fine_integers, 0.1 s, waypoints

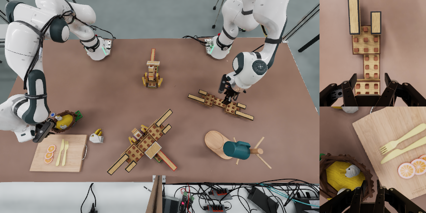R 684 -692 82, 0 0 -100, 91 -41 0, 32. L 461 468 92, 0 -1 -100, -93 38 0, 73. Camera 827 28 939, -34 -2 -94, 0 100 -2
68364,-69199,8168,26365,17051,-73,3209,46149,46817,9239,17534,-26046,77,7321

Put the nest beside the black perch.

68134,-69135,8319,26394,17050,-38,3175,46146,46810,9228,17522,-26038,74,7349
